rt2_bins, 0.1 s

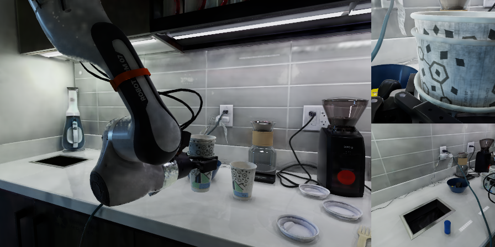R 620 81 152, 95 31 -3, 31 -95 0, 84. Camera 250 -406 317, 52 85 -9, 85 -52 0

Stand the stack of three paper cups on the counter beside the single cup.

0 128 128 128 128 128 128 0
